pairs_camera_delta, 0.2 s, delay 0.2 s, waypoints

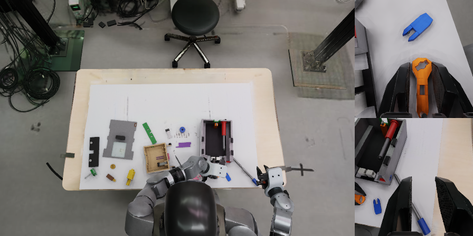R 319 191 936, -14 -59 80, 98 -18 5, 23. L 176 249 1078, 58 41 70, -25 91 -33, 21. Camera 1115, 1 -31 -95

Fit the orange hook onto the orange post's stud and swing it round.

R: position x=+0 y=+0 z=+0 rotation rx=+0.0 ry=-0.1 rz=-0.1 grip=+1 | L: position x=+1 y=-7 z=-21 rotation rx=-0.4 ry=-0.1 rz=+0.1 grip=-21
